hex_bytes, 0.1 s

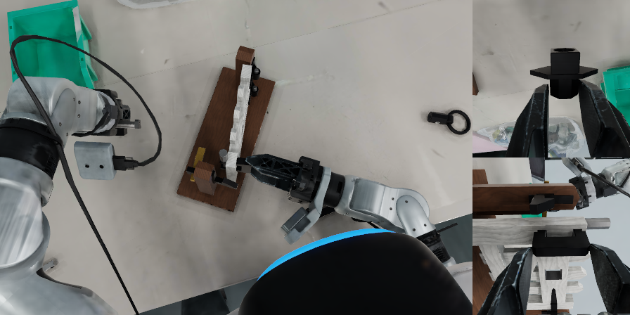R 24 570 154, -95 0 30, 0 -100 0, 45. L -183 586 240, 3 94 35, -100 1 5, 20. Camera 675, 0 96 28, 100 0 0

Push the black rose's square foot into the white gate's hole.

800800800800800800FFF7657698167DE7916BBFFF
